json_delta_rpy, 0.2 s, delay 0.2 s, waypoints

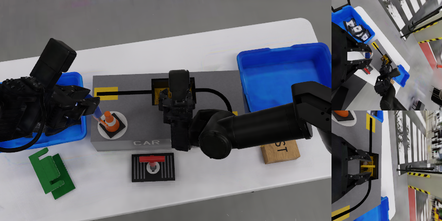R 562 -26 155, 70 -8 -71, -11 -99 0, 42. L 469 188 405, 38 -41 -82, -74 -68 0, 24. Camera 139 71 1118, 36 -6 -93, -16 -99 0

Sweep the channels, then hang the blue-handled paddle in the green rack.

{"right": {"position": {"x": 0.3, "y": 2.7, "z": -1.4}, "rotation": {"roll": 0.0, "pitch": 0.1, "yaw": 0.0}, "grip": 0.41}, "left": {"position": {"x": -8.1, "y": 40.9, "z": -36.9}, "rotation": {"roll": 0.1, "pitch": 0.5, "yaw": 7.7}, "grip": 0.00}}
